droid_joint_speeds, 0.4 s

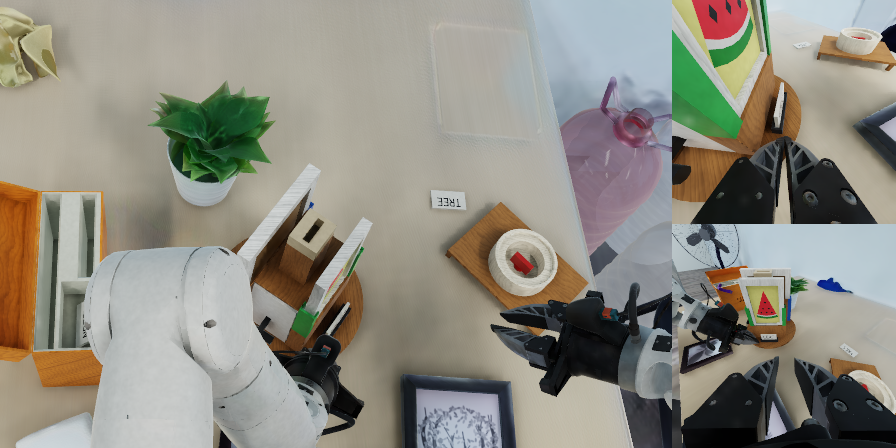R joints -99 31 60 -118 84 -18 24, 370 -248 194, 49 65 -58, 79 -61 -2, 19. L joints 166 94 -115 -110 -137 -38 32, 391 -42 31, 61 -39 -70, -53 -85 1, 0. Camera 11 193 1170, 45 -21 -87, -9 -98 19

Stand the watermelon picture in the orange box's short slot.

[0.30, 0.21, -0.33, -0.34, -0.02, -0.29, -0.03, 0.75, 0.00, 0.00, 0.00, 0.00, 0.00, 0.00, 0.00, 1.00]
